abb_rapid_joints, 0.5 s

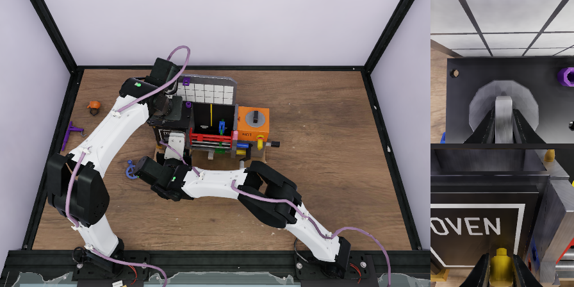R joints 67 135 99 -15 64 49, 343 132 101, 94 -9 -34, -10 -100 0, 16. L joints -25 99 92 -55 -9 -17, 395 157 204, 49 -5 -87, -9 -100 1, 12. Camera -178 25 979, 51 -1 -86, 0 -100 1
T_ROB_R: MoveAbsJ [66.9,134.7,98.7,-15.3,63.8,48.7], vmax, fine, tool0;
T_ROB_R: g_MoveTo 16.1;
T_ROB_L: MoveAbsJ [-24.6,99.1,92.4,-55.1,-8.6,-16.6], vmax, fine, tool0;
T_ROB_L: g_MoveTo 12.5;

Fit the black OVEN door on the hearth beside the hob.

T_ROB_R: MoveAbsJ [66.8,134.7,98.7,-15.3,63.8,48.7], vmax, fine, tool0;
T_ROB_R: g_MoveTo 0.0;
T_ROB_L: MoveAbsJ [-24.6,99.6,90.9,-52.4,-8.8,-17.4], vmax, fine, tool0;
T_ROB_L: g_MoveTo 0.0;
